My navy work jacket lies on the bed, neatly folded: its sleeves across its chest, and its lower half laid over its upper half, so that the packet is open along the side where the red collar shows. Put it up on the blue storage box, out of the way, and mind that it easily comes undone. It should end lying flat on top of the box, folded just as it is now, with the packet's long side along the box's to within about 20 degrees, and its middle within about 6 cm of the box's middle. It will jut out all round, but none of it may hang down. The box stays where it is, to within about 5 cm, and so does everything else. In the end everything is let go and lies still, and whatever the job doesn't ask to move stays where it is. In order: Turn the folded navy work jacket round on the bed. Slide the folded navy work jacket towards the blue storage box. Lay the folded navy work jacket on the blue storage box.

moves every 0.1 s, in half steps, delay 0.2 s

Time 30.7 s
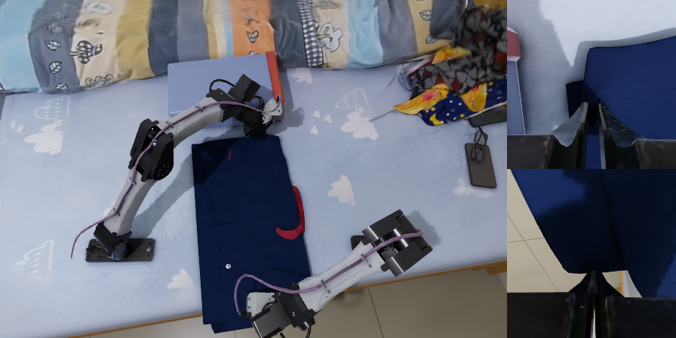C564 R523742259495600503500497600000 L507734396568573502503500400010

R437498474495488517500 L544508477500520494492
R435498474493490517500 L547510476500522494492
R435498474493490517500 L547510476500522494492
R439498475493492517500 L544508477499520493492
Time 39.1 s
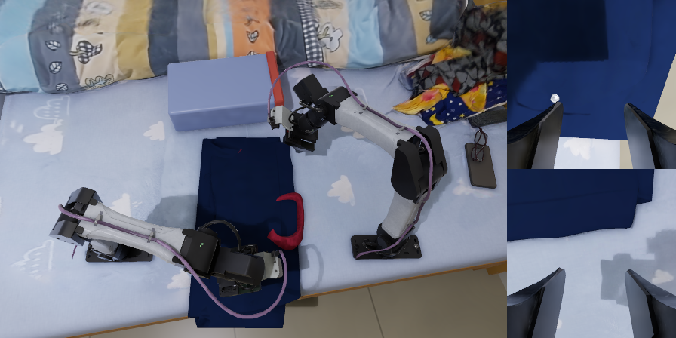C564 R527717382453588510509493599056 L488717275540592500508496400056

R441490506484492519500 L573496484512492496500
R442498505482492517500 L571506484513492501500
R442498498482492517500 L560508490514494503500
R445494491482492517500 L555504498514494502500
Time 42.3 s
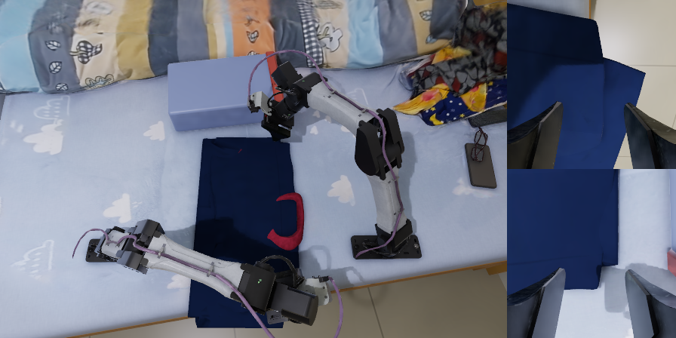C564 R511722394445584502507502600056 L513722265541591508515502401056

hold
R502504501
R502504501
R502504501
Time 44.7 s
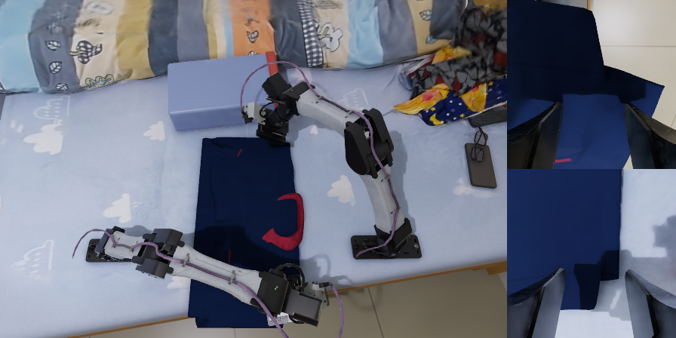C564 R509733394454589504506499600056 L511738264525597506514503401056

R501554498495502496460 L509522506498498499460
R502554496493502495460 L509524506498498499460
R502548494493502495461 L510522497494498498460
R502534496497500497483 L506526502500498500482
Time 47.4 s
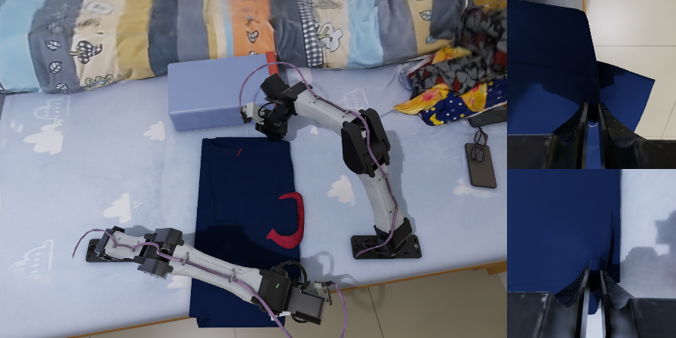C564 R509735395455589504508500600010 L512735263526597504514500401009

L500500504
L500502504
L500502504
L500502504
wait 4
R516498493498506499491 L488502497500504500493
R529498488498512499491 L477502493500510500493
R549496481498520499491 L461496489500518500493
R564494476496526498491 L448482485502526501492
R573496469494532500491 L433486484503532503492
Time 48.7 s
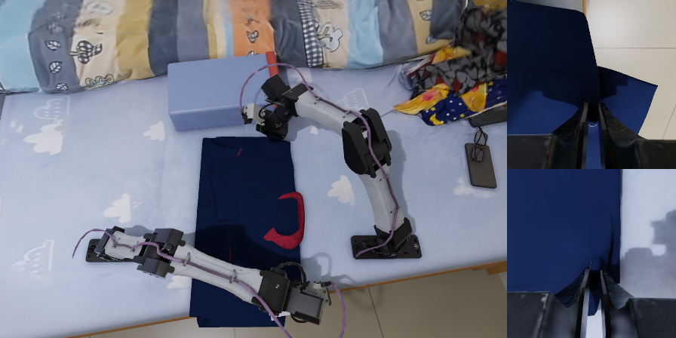C564 R510736395455589506509498600010 L512738263527596504514500401009

R573496463493534501491 L426488485502534505492
R576496457493536501491 L421486487501536507492
R576496455490536503491 L422486490501536507492
R578494452492536503491 L422488494501536507493
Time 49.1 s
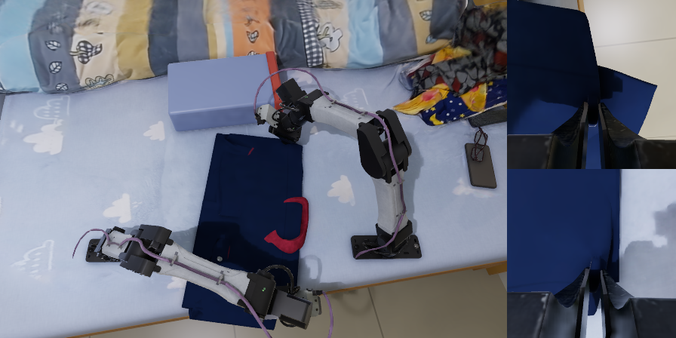C564 R522735392457589513522496598010 L506737261530595500501500400009

R579496450491536505491 L425488498501536507492
R582496447492538503491 L429486504501536507492
R580498446492536503491 L432486507501536507492
R580500446492536503491 L436486513501536507493
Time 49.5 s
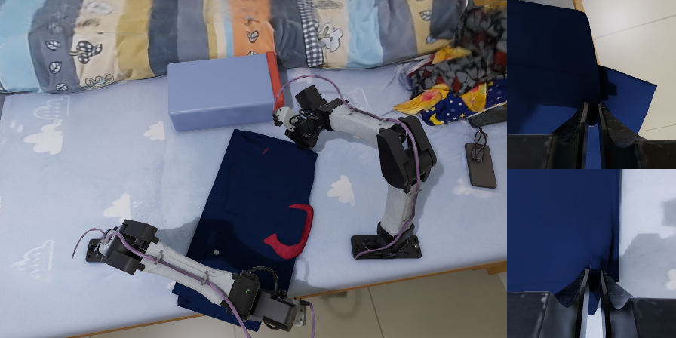C564 R535735387460589521538496592010 L497737260529596496484500401009

R582502442490536504491 L439486516502536505493
R580504442490538504491 L441486523500538504492
R580504440490538503491 L440486530501540503493
R579504444490540503491 L437484544499540502492
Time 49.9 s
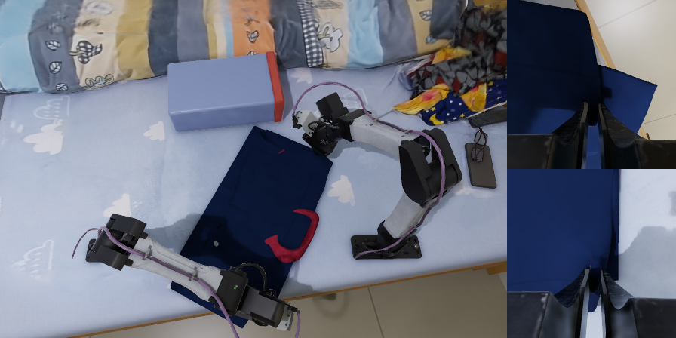C564 R548734381463589528553496585010 L489737263526596492468501405009

R577504447492542503491 L436486556498542504492
R570506451492542503491 L437486565497542503493
R562508454493540501491 L438486568497540501493
R546508456492536503491 L440484568498538499492
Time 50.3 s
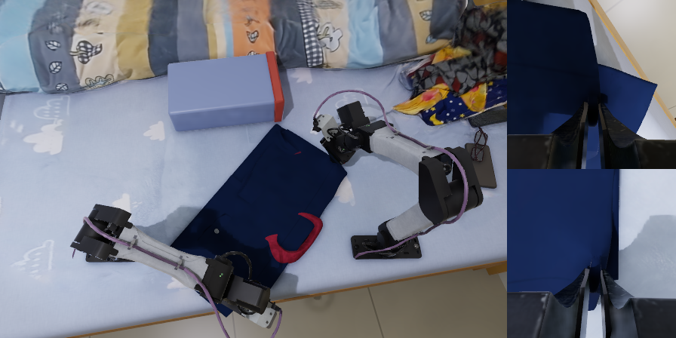C564 R562733373469588535570497571010 L479737271522597487448501415009

R534508458492534503491 L442484567498536499493
R523508460492532503491 L441486565498534499493
R516506461491532505491 L440486564499532497493
R507508462491532505491 L438484563499532497493
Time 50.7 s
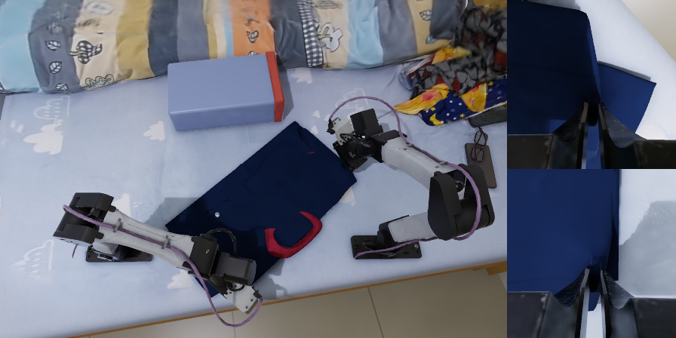C564 R569733369475588539580496560010 L472737281520597483436499423009

R503508460493530506491 L438484563499532497492
R497508460493530506491 L439484560498530499493
R491506459493528508491 L440486558498530499493
R486506460493528508491 L440484558496528498492
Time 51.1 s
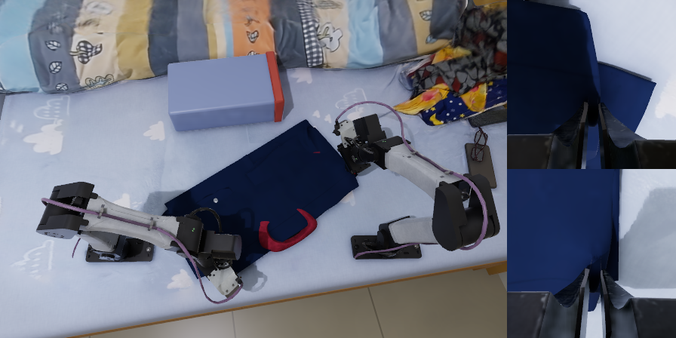C564 R571733366481588543587495549010 L463736292517597481426500433009

R482506458491528507491 L440486558497530497492
R481508456491528507491 L441486554495530496492
R479508455491528507491 L445486551495530496492
R479510455491526507491 L450486549495528496492
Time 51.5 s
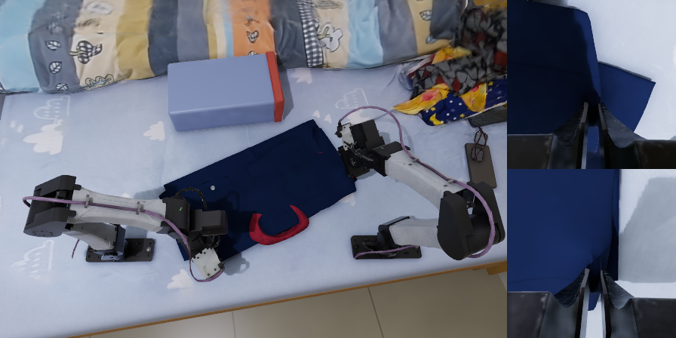C564 R570733363486588546593495537010 L453736304514597479418499442009

R479508455493526508491 L453486546496528494492
R477510456493524508491 L457488543496526494492
R478510459493524506491 L463488537496526494492
R483510467493518506491 L477490521494520493492
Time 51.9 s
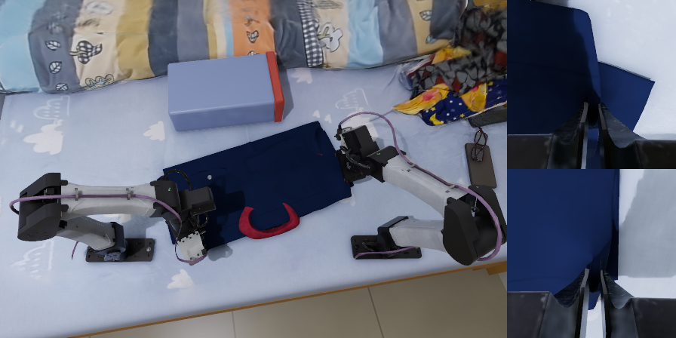C564 R568733359491588547597496526010 L444736315510597477412498452009

R485510472493516506491 L483490515495518491492
R485510474493514506491 L487492510496516490492
R484508476495512507491 L488492508495514491492
R486508481495510507491 L493492501497512492492
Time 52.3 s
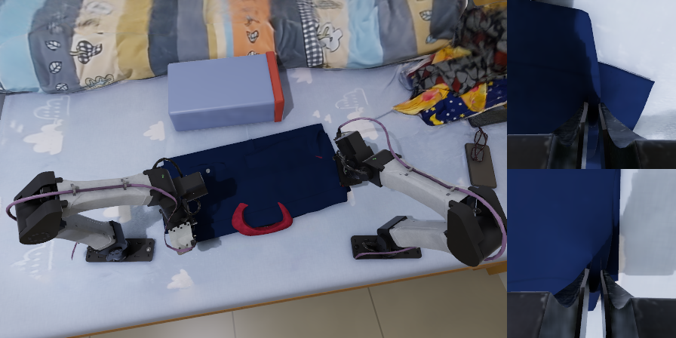C564 R566734356494588547598497518010 L439736321508597476409497459009

R487508484495510507491 L496492500497512492492
R486508486496510505491 L496492498497510492492
R484508485498510506491 L494492500497510492492
R486508486498508506491 L494492500497510492492
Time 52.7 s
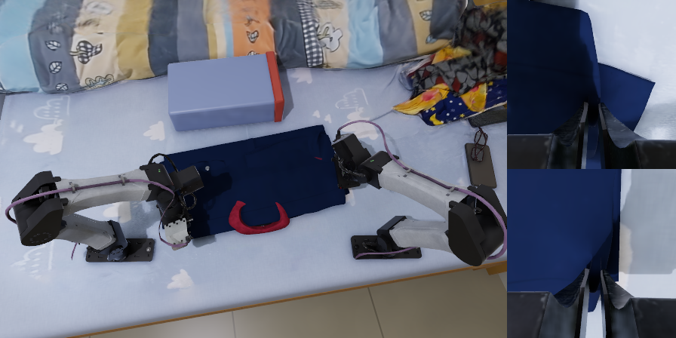C564 R565734354496589546599497515010 L437737325507597476407498463009

R486510488498508506491 L494492500496510494492
R487508490498508506491 L498492495496508494492
R488508493498506506491 L502492490496506494492
R490508494498504506491 L503492486496504494492
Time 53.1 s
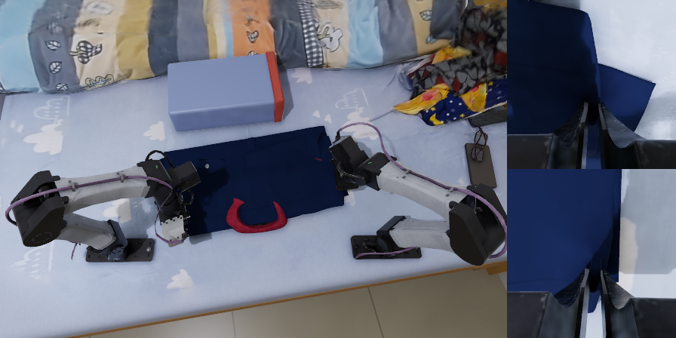C564 R564734353497589546599497512010 L435737327507597476406498466009

R491506496498504506491 L506492485494504493492
R491506496498504506491 L506492485494504493492
R491506496498504506491 L507492483494504493492
R491506496498504506491 L507492483494504493492
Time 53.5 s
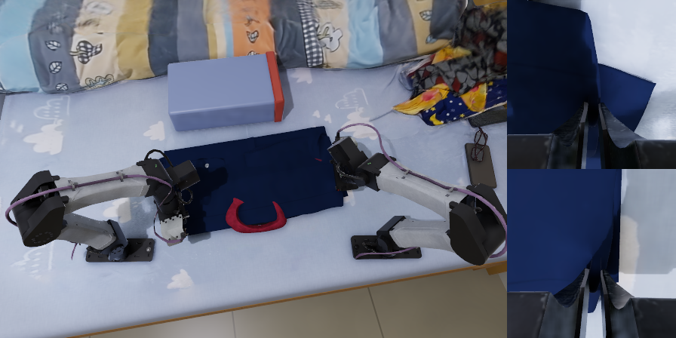C564 R563734352497589546599497511010 L434737328507597476406498466009

R492506499498502506491 L506492485496502494492
R492504499 L505496487495502496492
R494502500 L505498487495502496492
R494500500 L505500489494500498492
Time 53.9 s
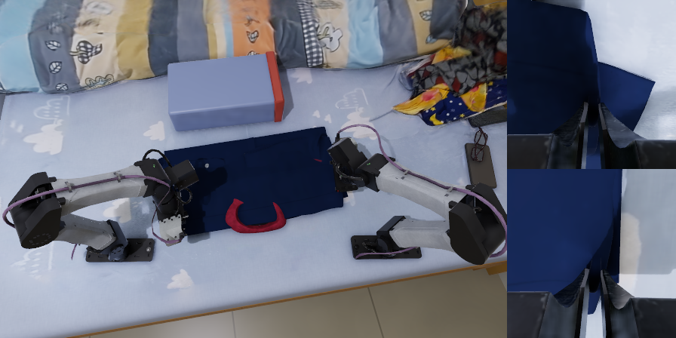C564 R563735352498589546599497511010 L434736327508597476406499467009

R496500500 L506500490
R496500500 L506500491
R495500502 L505500493
R495498502 L505500493
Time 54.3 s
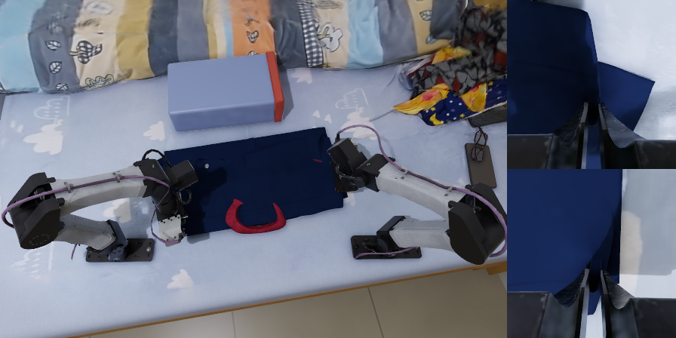C564 R563736351497589545599498511010 L434736327508597476406499467009

R495498502 L504500495
R497498503 L505500498
R497498503 L505500498
R497498503 L505500498
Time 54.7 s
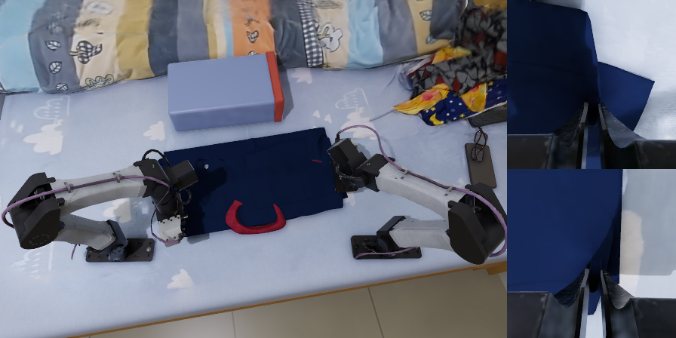C564 R563736351497589545599498511010 L434736327508596475406499467009

R497498503 L504500500
R497498503 L504500500
R497498503 L504500500
R497498503 L506500500
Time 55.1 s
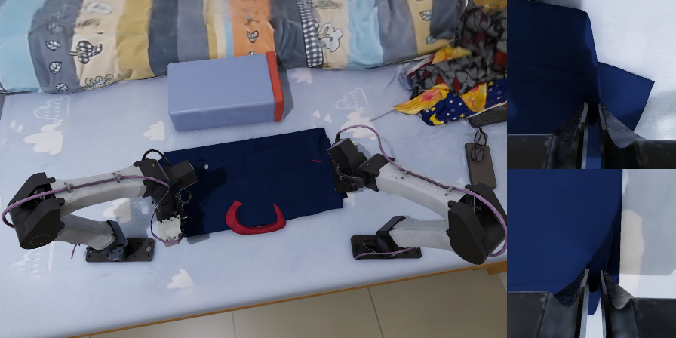C564 R563736351497590544599498511010 L434736326508596474406499467009

R497498503 L504500502
R497498503 L504500502
R497500503502500501527 L504502502501500498529
R497502503502500501527 L506504502501500498529
R498502504502502501521 L503504503503500499522
R511502509504504495500 L491504507504500506500
R516480513506506491500 L484486508503498508500
